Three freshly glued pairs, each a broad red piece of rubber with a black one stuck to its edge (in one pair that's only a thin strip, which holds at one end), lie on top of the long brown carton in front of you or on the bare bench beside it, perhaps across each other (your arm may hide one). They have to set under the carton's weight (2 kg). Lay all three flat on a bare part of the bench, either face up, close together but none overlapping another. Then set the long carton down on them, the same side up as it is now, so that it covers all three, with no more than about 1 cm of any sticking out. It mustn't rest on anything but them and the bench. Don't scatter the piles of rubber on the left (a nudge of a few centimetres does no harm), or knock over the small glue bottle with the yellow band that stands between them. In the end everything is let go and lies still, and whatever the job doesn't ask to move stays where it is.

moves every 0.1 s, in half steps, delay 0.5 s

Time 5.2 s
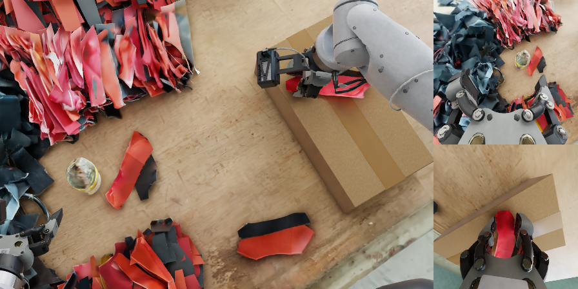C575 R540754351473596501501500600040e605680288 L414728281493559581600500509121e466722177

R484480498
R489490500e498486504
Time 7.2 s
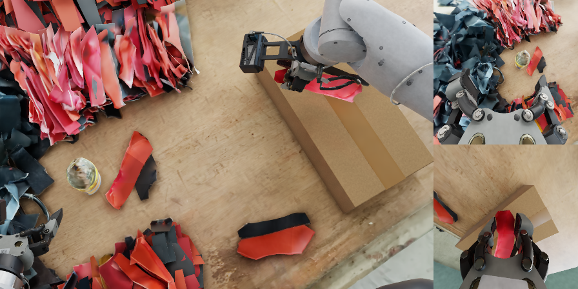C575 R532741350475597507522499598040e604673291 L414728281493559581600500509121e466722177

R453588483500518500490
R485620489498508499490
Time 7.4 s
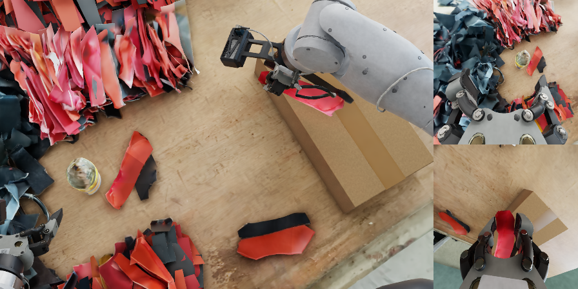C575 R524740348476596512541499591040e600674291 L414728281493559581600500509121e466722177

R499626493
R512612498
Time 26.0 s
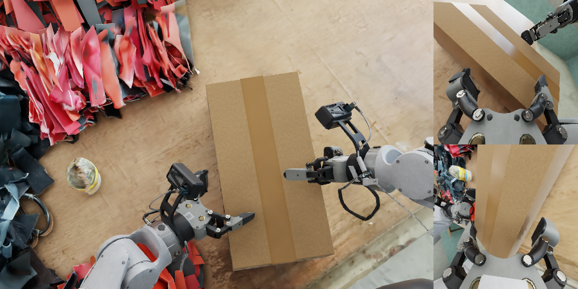C575 R541748307431570520572561535121e650677258 L508750294576527559564457436120e434707187

R515466506 L485466500
R507484503 L491484501
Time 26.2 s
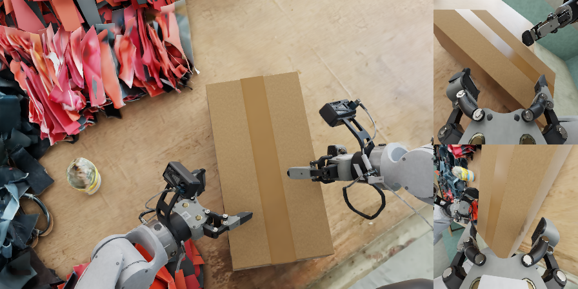C575 R542743306431570519572561534121e652675257 L507745293576527559564457437120e432706186

R504494502 L497494503
hold
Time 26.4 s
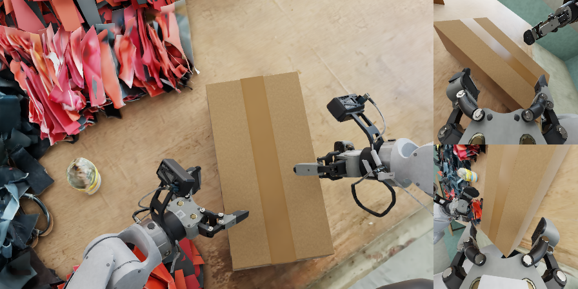C575 R544737307431570519571561534121e653671256 L505739293576527559564457437120e430704185

hold
hold
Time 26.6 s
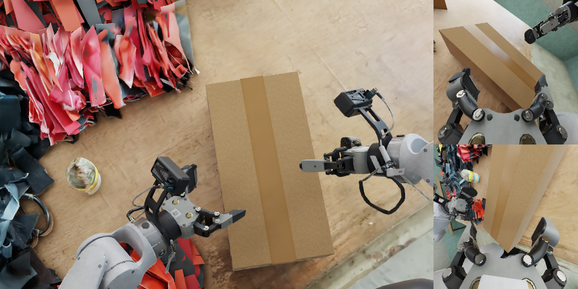C575 R546733307431570520572561535121e655668255 L503735293576527559564457436120e428702184

hold
hold
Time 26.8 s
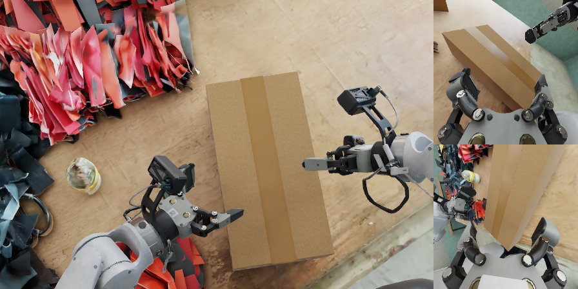C575 R547732308431570520572560535121e655667254 L503734293576527559564457436120e427701184

hold
hold
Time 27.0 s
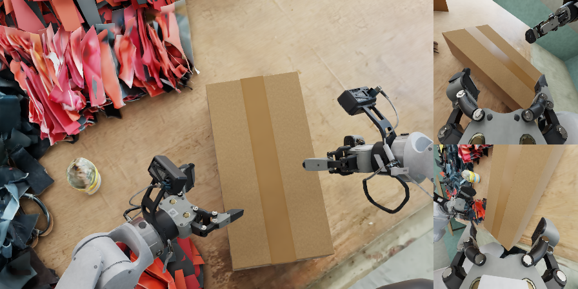C575 R547732308431570520572560535121e655666254 L503734293576527559564457436120e427701184

hold
hold
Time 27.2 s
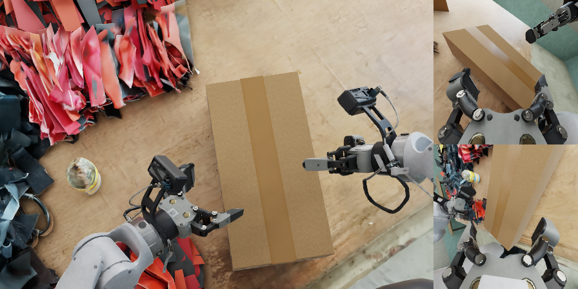C575 R547732308431570520572560535121e655666254 L502734293576527559564457436120e427701184

hold
hold
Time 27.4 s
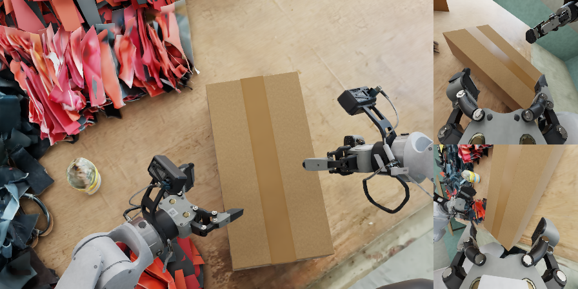C575 R547732308431570520572560535121e655666254 L502734293576527559564457437120e427701184

hold
hold
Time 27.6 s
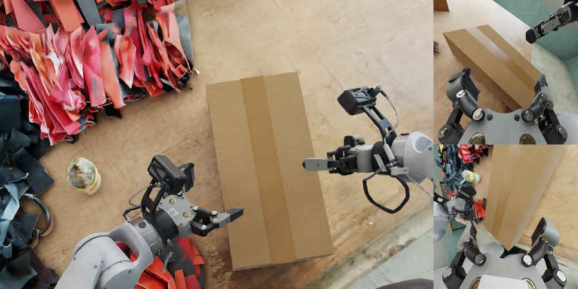C575 R547732308431570520572560535121e655666254 L502734293576527559564457437120e427701184

hold
hold
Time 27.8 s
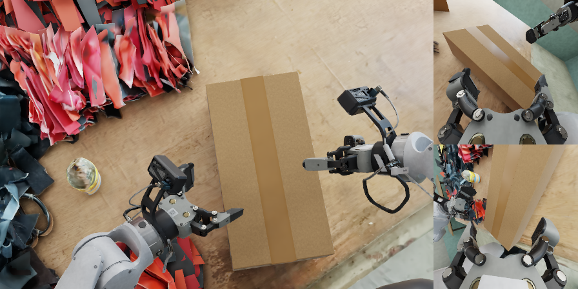C575 R547732308431570520572560535121e655666254 L502734293576527559564457437120e427701184

hold
hold
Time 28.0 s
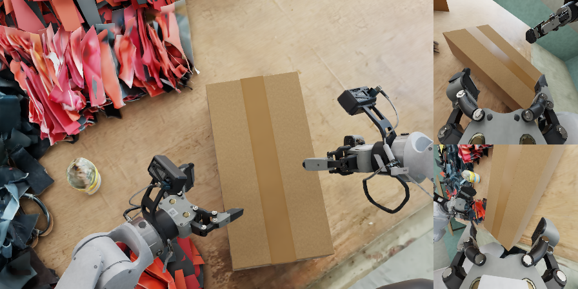C575 R547732308431570520572560535121e655666254 L502734293576527559564457437120e427701184

done
